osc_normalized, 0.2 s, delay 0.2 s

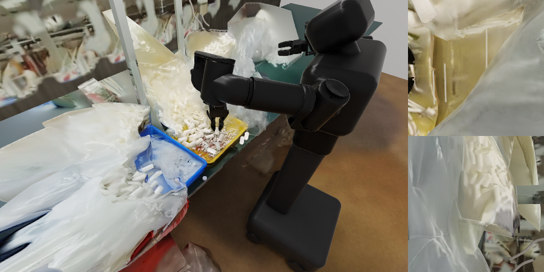R 370 -449 219, 90 34 -27, 35 -94 0, 94. L 383 155 34, 0 -1 -100, -79 -61 0, 12. Camera -10 805 765, 41 -56 -72, -81 -59 0

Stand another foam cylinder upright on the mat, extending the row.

[0.000, 0.000, 0.000, 0.000, 0.000, 0.000, -1.00, -0.067, 0.014, 0.060, -0.232, -0.160, -0.092, 0.85]
